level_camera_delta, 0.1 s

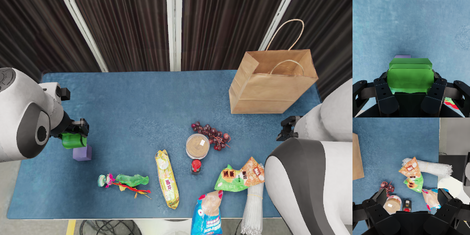R 241 549 122, 1 100 0, -2 0 -100, 85. L -343 693 231, 1 100 0, 99 -1 12, 60. Camera 857, -2 92 38, 100 2 0

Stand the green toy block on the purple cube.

L477531481500502500460
